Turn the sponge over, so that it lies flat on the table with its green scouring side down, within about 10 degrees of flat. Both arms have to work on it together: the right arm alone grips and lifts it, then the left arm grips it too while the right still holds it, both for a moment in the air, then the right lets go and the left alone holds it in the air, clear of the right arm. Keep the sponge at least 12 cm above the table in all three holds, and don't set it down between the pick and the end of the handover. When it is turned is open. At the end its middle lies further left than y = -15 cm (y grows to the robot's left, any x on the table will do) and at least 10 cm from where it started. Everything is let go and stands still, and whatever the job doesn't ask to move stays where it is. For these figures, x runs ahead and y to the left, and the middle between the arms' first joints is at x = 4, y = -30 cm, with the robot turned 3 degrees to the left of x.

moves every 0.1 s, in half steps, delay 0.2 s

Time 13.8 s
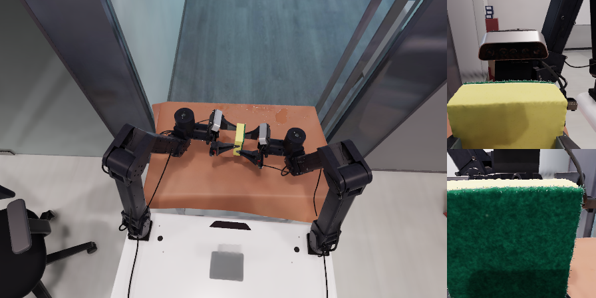C561 R515692364401502514514503599062 L518683362599502487487498401061

hold
L500502502500500500507
hold
hold
hold
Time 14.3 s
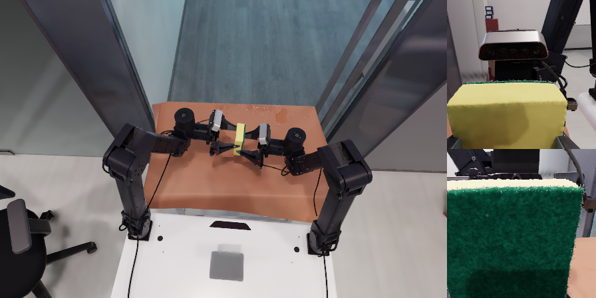C561 R515692364401502514514503599062 L518683362599501487487498401061

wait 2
R500498500500500500523
R500498500500500500523
R500500498500500500514
R500500496
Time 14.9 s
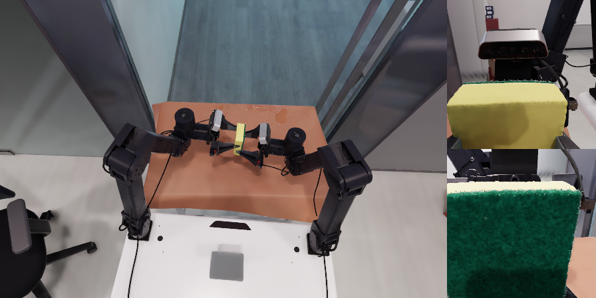C561 R515692365401502515515503599082 L518684363599502487487498401061

hold
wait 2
R516500495 L474498504500500502505
R532500494 L450496507
R552498493 L434498508501500518500
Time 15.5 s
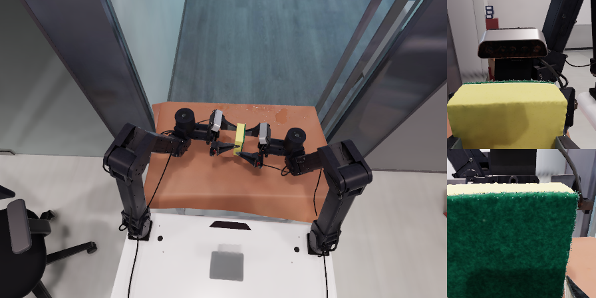C561 R516692364401502515515503599083 L517684363599502487487497401061

R561498488 L436500506502500534500
R565500486 L438508504501500542500
R563500486 L438522500497500546500
R553500487 L440526500497498546500
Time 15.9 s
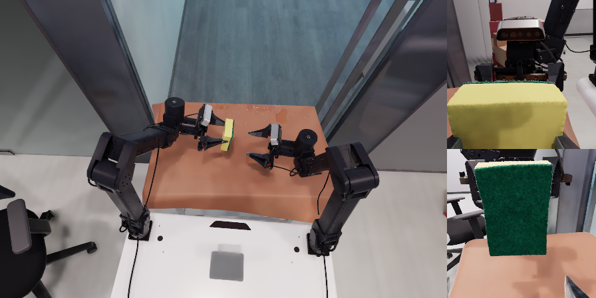C561 R527692363401502516516503599083 L505682366598518490490498401060

R543498489 L444522499501500544500
R523500491 L448524501501500544500
R508500494 L450524503499500544500
L454524505499498544500
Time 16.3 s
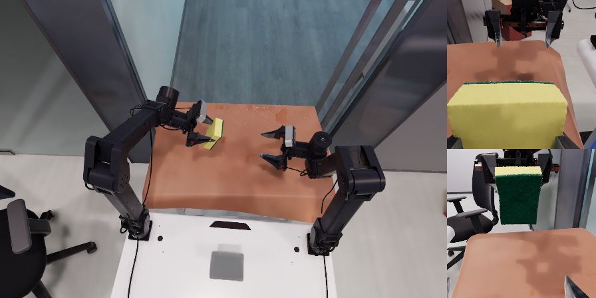C561 R536692362401502516516503599083 L494686368589546492493496400060

L456526507499498542500
L458528509499498542500
L460530508497496542500
L464534508497496542500
